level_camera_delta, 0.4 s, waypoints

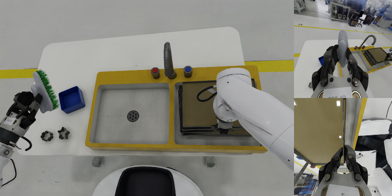R 118 735 229, 0 100 1, -6 1 -100, 2. L -425 524 278, 36 9 93, 92 -22 -33, 22. Camera 867, -16 89 42, 99 17 0

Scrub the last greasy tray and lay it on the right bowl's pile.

R494475496499498500527 L558530506459495525478
